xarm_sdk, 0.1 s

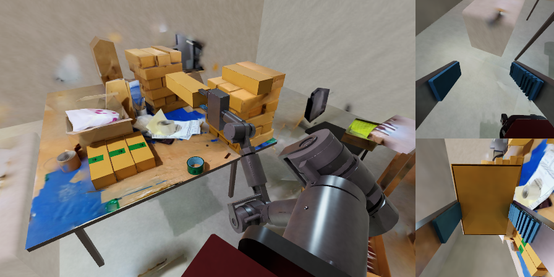R 510 -706 377, 93 -37 1, 1 -1 -100, 62. L 465 379 2, 74 2 -67, 2 -100 -1, 74. Base. Head -55 35. Camera 22 -62 735, 47 -67 -58, -82 -58 0
right.set_servo_cartesian([509.9, -706.1, 376.6, -89.4, -0.5, -111.9])
right.set_gripper_position(714)
left.set_servo_cartesian([464.6, 378.8, 2.0, -179.3, -47.6, 0.4])
left.set_gripper_position(850)
base.move(0.0, 0.0, 0.0)
head.move(-54.8, 35.5)

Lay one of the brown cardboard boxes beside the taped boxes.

right.set_servo_cartesian([527.0, -680.0, 328.1, -89.1, 0.1, -111.6])
right.set_gripper_position(245)
left.set_servo_cartesian([464.5, 378.9, 2.0, -179.3, -47.6, 0.4])
head.move(-54.7, 35.5)
